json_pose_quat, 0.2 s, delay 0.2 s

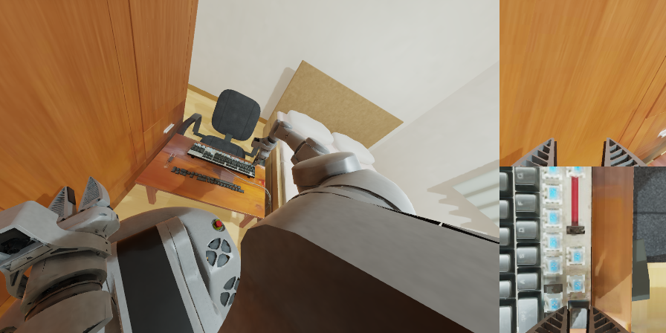R 405 -693 43, 6 -6 -100, 73 -68 9, 13. L 341 67 285, 93 -2 -36, 10 -95 30, 35. Base. Head -43 54. Camera 43 -22 687, 37 -64 -67, -56 -73 40
{"right": {"position": [0.405, -0.693, 0.043], "rotation": [0.039, 0.917, 0.397, 0.018], "gripper": 0.013}, "left": {"position": [0.341, 0.067, 0.285], "rotation": [0.097, 0.814, 0.127, 0.558], "gripper": 0.035}, "base": [0.000, 0.000, 0.000], "head": [-0.756, 0.950]}

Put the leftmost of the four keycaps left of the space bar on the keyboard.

{"right": {"position": [0.406, -0.692, 0.041], "rotation": [0.038, 0.918, 0.395, 0.019], "gripper": 0.028}, "left": {"gripper": 0.036}, "base": [0.000, 0.000, 0.001], "head": [-0.756, 0.948]}
